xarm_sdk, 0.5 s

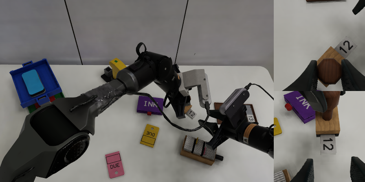R 325 -200 98, 65 53 -55, 68 -72 13, 37. L 380 -139 125, 16 -49 -86, -98 -1 -18, 24. Camera -2 20 688, 59 -1 -80, -2 -100 0
right.set_servo_cartesian([325.5, -199.9, 98.1, 166.6, -55.9, 54.8])
right.set_gripper_position(316)
left.set_servo_cartesian([380.3, -138.9, 124.7, -168.4, -28.8, -95.3])
left.set_gripper_position(201)

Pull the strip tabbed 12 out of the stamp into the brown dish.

right.set_servo_cartesian([325.4, -199.9, 98.2, 166.6, -55.9, 54.9])
left.set_servo_cartesian([374.6, -146.9, 130.3, -168.4, -29.7, -96.9])
left.set_gripper_position(0)
